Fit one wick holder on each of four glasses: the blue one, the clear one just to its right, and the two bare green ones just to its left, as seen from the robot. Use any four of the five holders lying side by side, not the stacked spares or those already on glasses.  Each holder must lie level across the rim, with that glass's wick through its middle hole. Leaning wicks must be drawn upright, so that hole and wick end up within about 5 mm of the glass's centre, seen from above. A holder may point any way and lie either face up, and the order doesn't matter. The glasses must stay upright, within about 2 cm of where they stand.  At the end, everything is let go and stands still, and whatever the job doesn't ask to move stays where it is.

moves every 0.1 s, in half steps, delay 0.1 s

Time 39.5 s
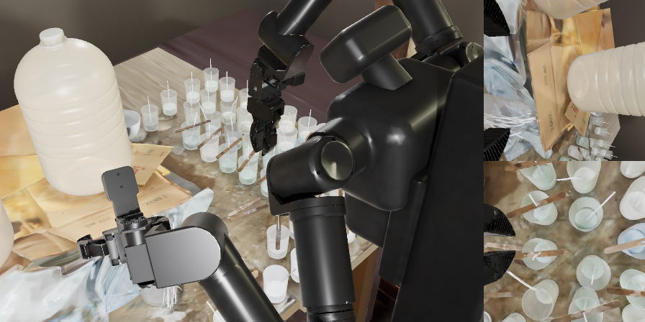C538 R510742573495600495573500431017e564612575 L439700457467557575592500539105e524700388

R473508473e484530512
R459510456503496500500e479544516
R451506447e476556518
R446500438500500503500e475562520
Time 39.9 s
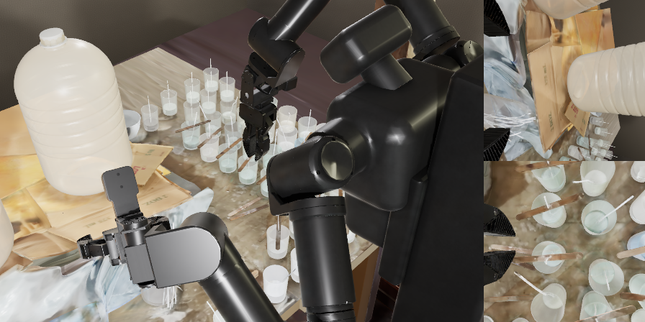C538 R503743567497600498574501433017e560620577 L439700457467557575592500539105e524700388

R446492444500504503500e476568518
R452486449497508503500e479570516
R459482456494512502500e483568514
R472482468494514500500e488562513
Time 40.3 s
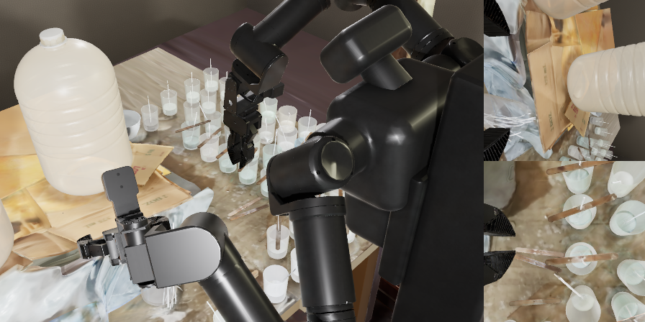C538 R494741559495600499570503429017e556632580 L439700457467557575592500539105e524700388

R482482476494514500500e492554509
R490486485494512500500e495542507
R495492491496508498500e498526504
R499498496e498510501
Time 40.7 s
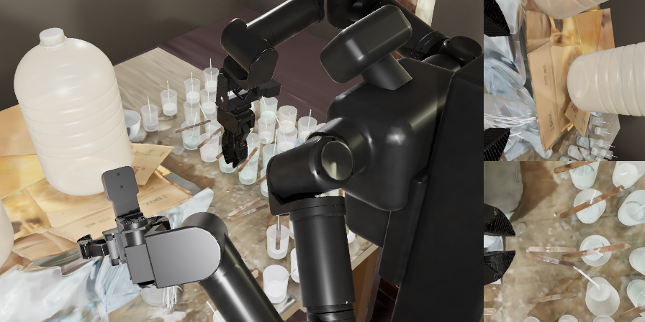C538 R492738556496600497564500423017e555640581 L439700457467557575592500539105e524700388

hold
hold
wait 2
R502542499498500501500
R500586500
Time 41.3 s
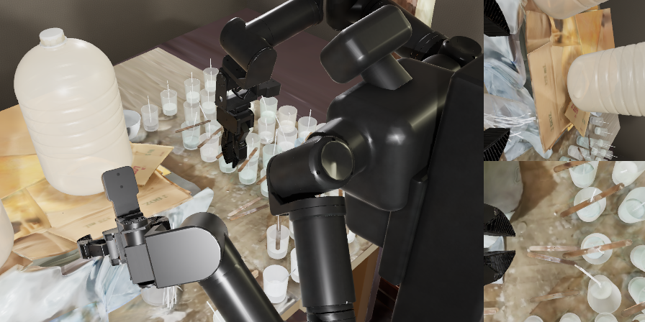C538 R491739556495600497564501423017e555643582 L439700457467557575592500539105e524700388

R508610501497500500500
R507610499
R508606501
R508604501
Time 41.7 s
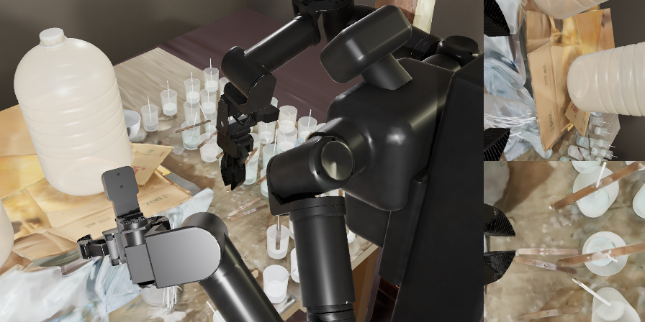C538 R491761556494600496564501423017e554655582 L439700457467557575592500539105e524700388

R507582499
R507562499
R503536500
R506522500e504528499
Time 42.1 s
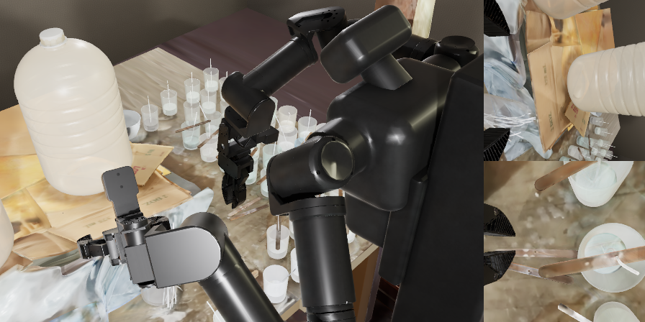C538 R491774556494600495564500423017e553664580 L439700457467557575592500539105e524700388

R501512502e506526500
R502512496
R498506501
R497502505
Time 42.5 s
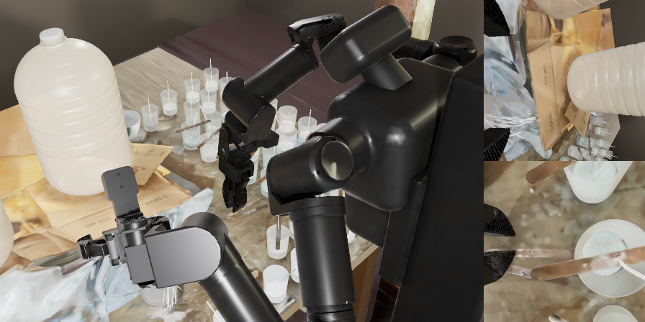C538 R491776556494600496564500423017e553667580 L439700457467557575592500539105e524700388

R497500505
R495500507
R495500510e503512500
R494500511e506514500
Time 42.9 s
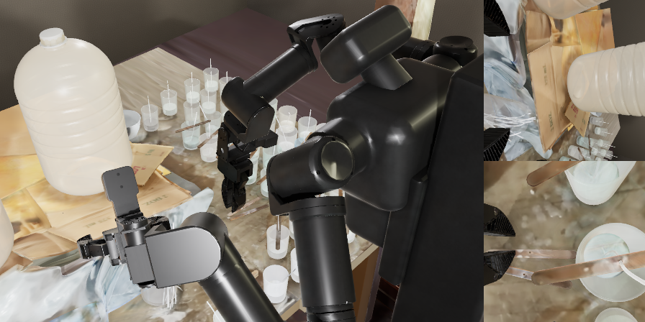C538 R490776557494600496564501423017e553667579 L439700457467557575592500539105e524700388

R500494500
R500484500
R509484492
R517488483
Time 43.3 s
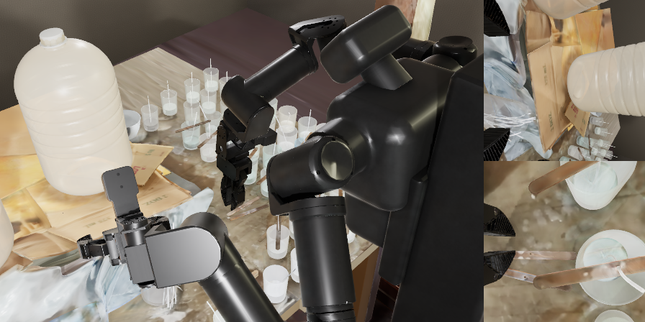C538 R491774557494600496564500423017e554668580 L439700457467557575592500539105e524700388

R514494485
R505500493
hold
hold
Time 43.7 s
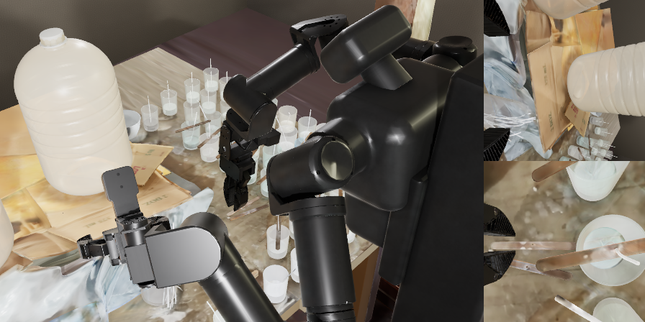C538 R492774555494600495564500423017e554669581 L439700457467557575592500539105e524700388

R503508500
R506514498
R504514499
R504512502
R504512502
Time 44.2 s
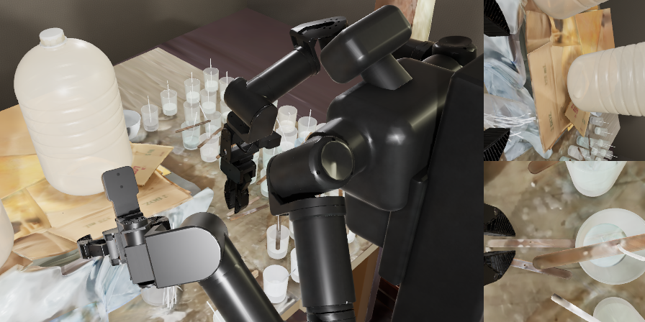C538 R493776554494600495564500423017e555670580 L439700457467557575592500539105e524700388

R506512498
R504508499500500500491
R504506499500500500491
R506506498500500500494
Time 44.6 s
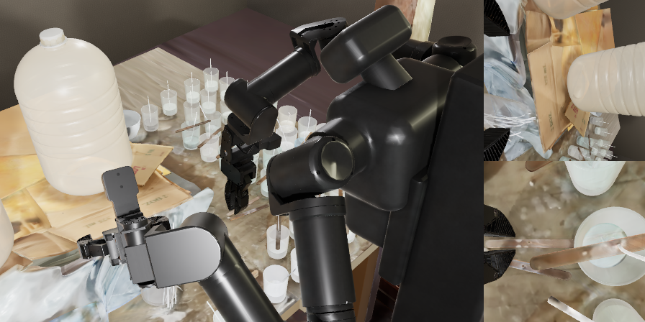C538 R492777555493600496564501423010e555670580 L439700457467557575592500539105e524700388

R509506495
R509506495
R509506495
R506502498496500498500
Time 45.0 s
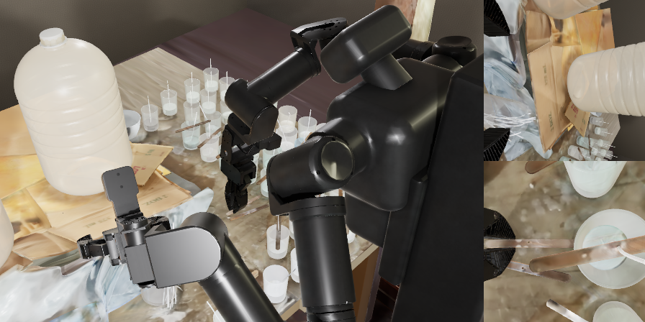C538 R492777555493600496564502423010e555670581 L439700457467557575592500539105e524700388

R504496499496500501500
R503496500494500505500
R500494503494500508500
R494470505500500503500
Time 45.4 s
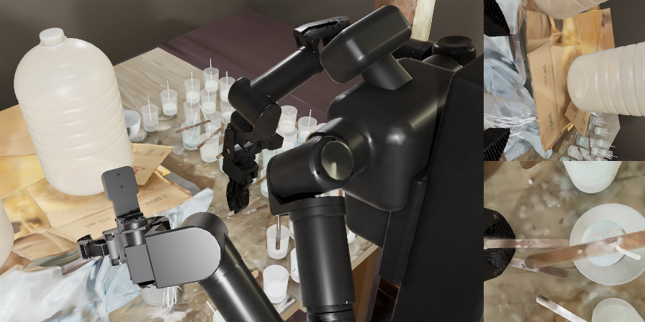C538 R493776554491599492564500423010e557669582 L439700457467557575592500539105e524700388

R488444505505500496500
R473414505
R467402511
R477390510
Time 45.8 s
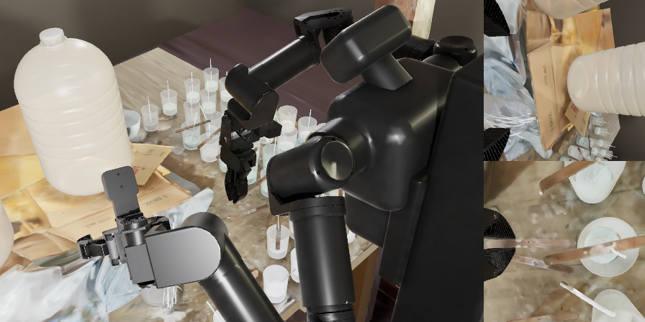C538 R491763555493600493563499423010e556662583 L439700457467557575592500539105e524700388

R488382505
R501388526503496503500
R510396545503496503500
R512422550503496503500
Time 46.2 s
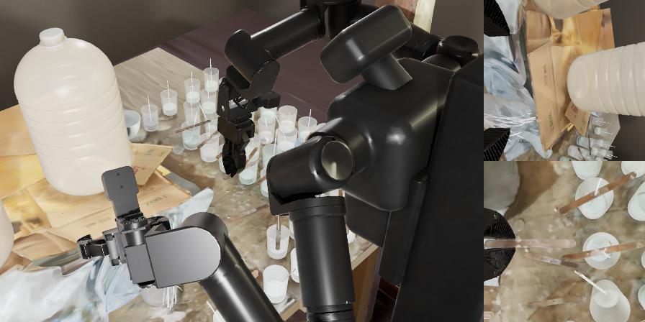C538 R492741558494600493565499424010e559649586 L439700457467557575592500539105e524700388

R511444543e530432513
R508474525e517456504
R500488518
R500498506
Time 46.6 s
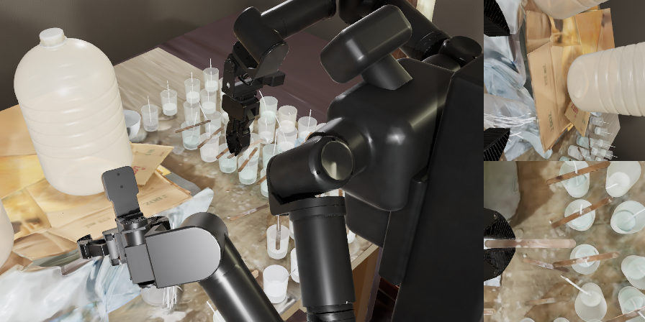C538 R494735563493599493566500425010e563641588 L439700457467557575592500539105e524700388

R498496504
R498496504
R498496504
hold
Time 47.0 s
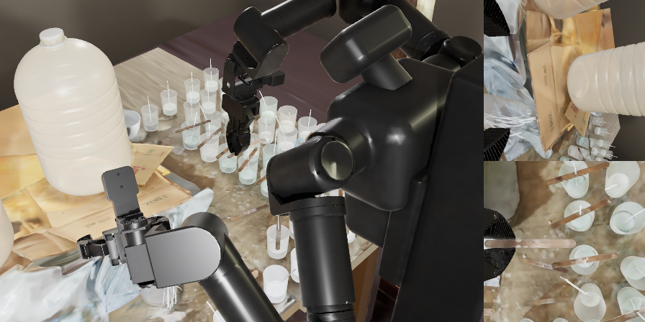C538 R494734564492599493566500425010e563640588 L439700457467557575592500539105e524700388

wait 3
R500504506e500496500
R500510518e506490500
R504518539503498500500e511480504
R510522563504496502500e520468504
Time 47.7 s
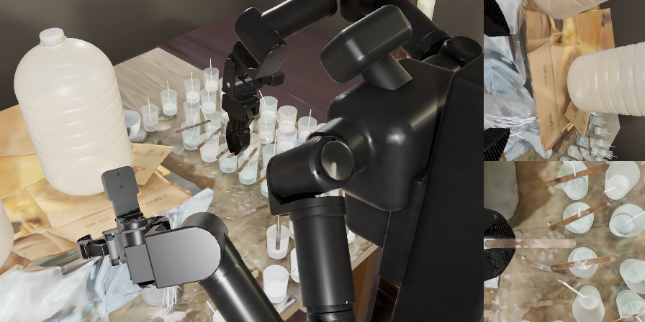C538 R493736567492599493567501426010e565637588 L439700457467557575592500539105e524700388

R519524582e525460505
R532522600504498499500e531456505
R542516612504496499500e534454505
R553508616e538454504
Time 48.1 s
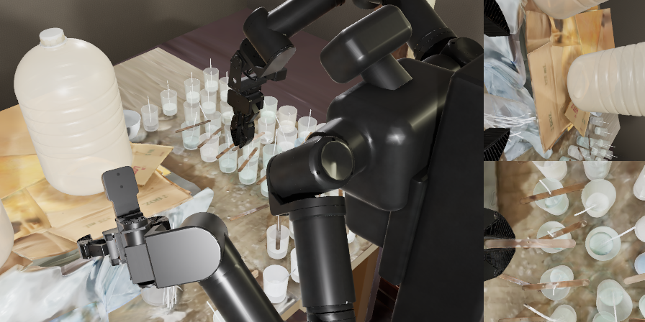C538 R498741583491599493570501429010e570630589 L439700457467557575592500539105e524700388

R562500613503500497500e540456503
R565494602502498499500e538460501
R562490584502498499500e534466499
R554490565e526474499
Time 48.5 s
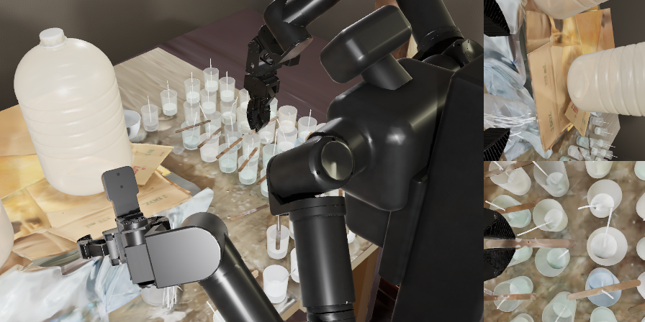C538 R511740603492599493572501430010e577622590 L439700457467557575592500539105e524700388

R533492538499500498500e514486498
R514496517e506494500
R502498509
hold
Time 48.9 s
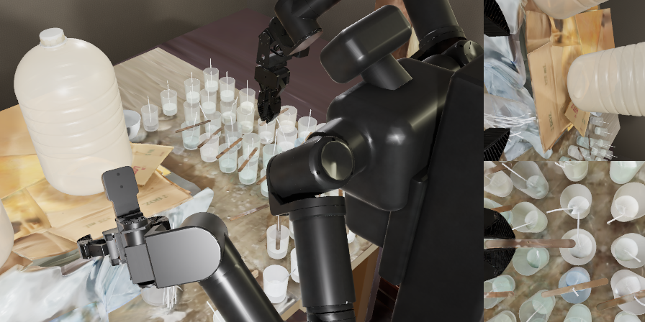C538 R515739607493599493572500430010e579620590 L439700457467557575592500539105e524700388

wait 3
R502518499
R503538497
R506542495
R506532495
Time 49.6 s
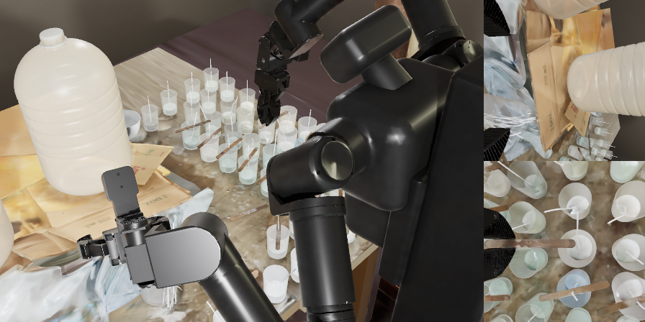C538 R515744607493599493572500430010e579622590 L439700457467557575592500539105e524700388

R502516499
R502508499
hold
hold
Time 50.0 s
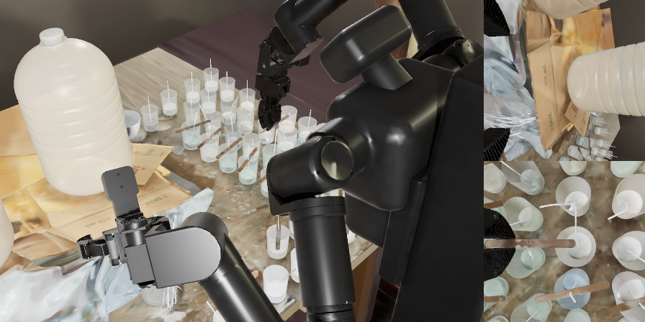C538 R515746607493599493572500430010e578624591 L439700457467557575592500539105e524700388

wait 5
R506504492
R512508484
R511504488
R503498497
R500496503
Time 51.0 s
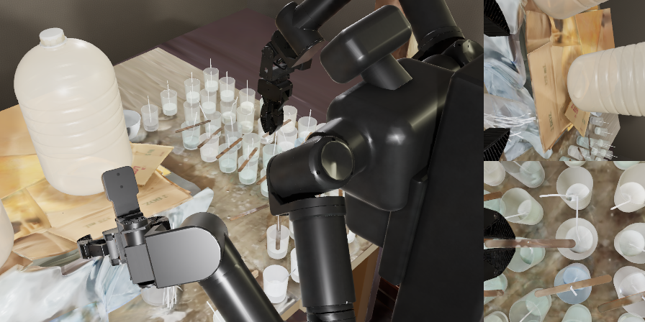C538 R517748605493599493572500431010e578623591 L439700457467557575592500539105e524700388

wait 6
R499502498
R499506498
R497508497
R497508497
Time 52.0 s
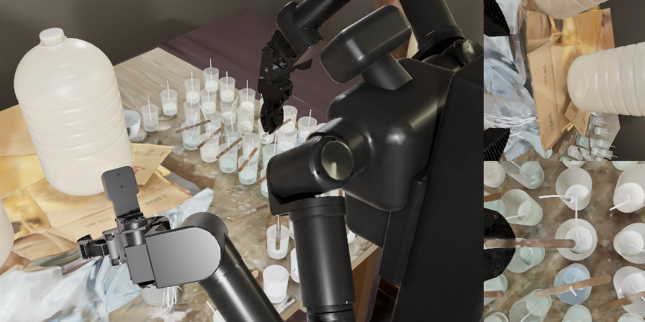C538 R517748605493599493572500430010e579624591 L439700457467557575592500539105e524700388

R497506497
R496508495
R496506495
R497502497
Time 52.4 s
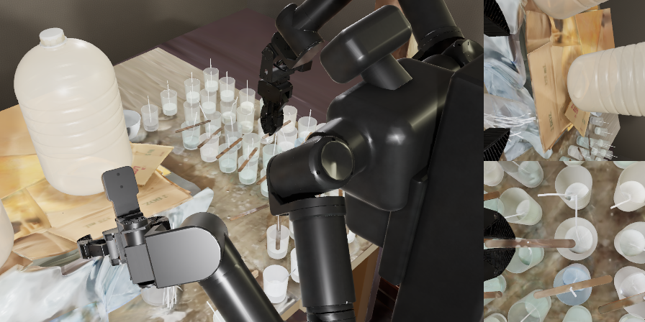C538 R517749605493599493572500430010e578624591 L439700457467557575592500539105e524700388

R496500498
R496500498
R496500498
hold
hold
